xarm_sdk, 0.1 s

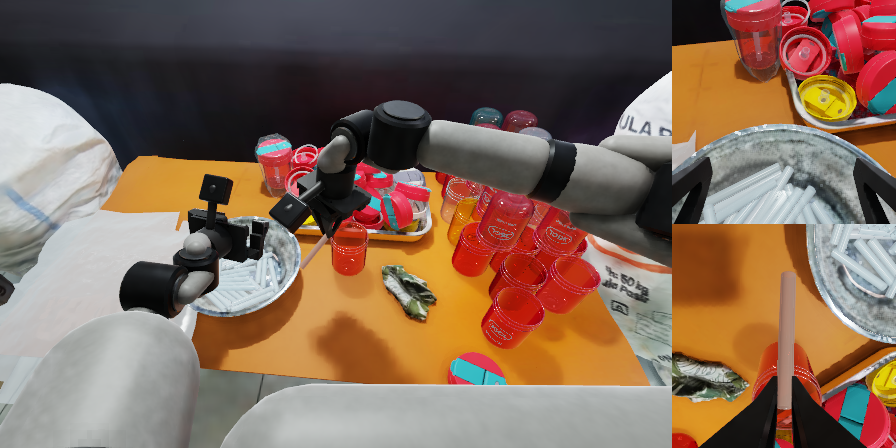R 448 76 169, -4 10 -99, 68 74 5, 8. L 508 242 125, 88 -22 -43, -25 -97 -1, 89. Base. Camera 64 61 580, 70 0 -72, 1 -100 0
right.set_servo_cartesian([447.7, 76.0, 169.3, 177.3, -5.9, 137.7])
right.set_gripper_position(80)
left.set_servo_cartesian([507.8, 242.1, 125.4, -178.8, -64.6, -15.7])
left.set_gripper_position(842)
base.move(0.0, 0.0, 0.0)

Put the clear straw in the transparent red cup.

right.set_servo_cartesian([466.4, 57.3, 175.1, 179.2, 2.1, 139.5])
right.set_gripper_position(25)
left.set_servo_cartesian([507.8, 242.0, 125.4, -178.7, -64.7, -15.8])
base.move(-0.1, 0.2, 0.0)
